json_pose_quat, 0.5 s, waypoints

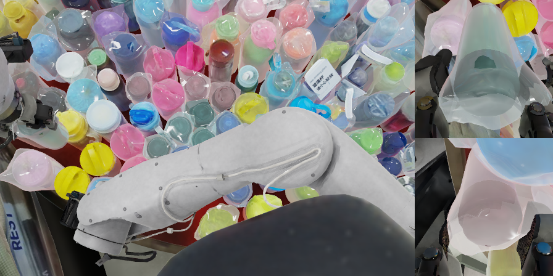R 261 161 118, 0 0 -100, 81 -59 0, 63. L 464 252 309, 0 0 -100, -28 -96 0, 55. Camera 194 21 1049, 20 -7 -98, -31 -95 0
{"right": {"position": [0.261, 0.161, 0.118], "rotation": [0.001, -0.891, -0.454, 0.000], "gripper": 0.063}, "left": {"position": [0.464, 0.252, 0.309], "rotation": [0.002, -0.990, 0.142, -0.001], "gripper": 0.055}}

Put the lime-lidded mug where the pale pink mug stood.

{"right": {"position": [0.238, 0.120, 0.167], "rotation": [0.003, -0.848, -0.530, 0.001], "gripper": 0.073}, "left": {"gripper": 0.015}}
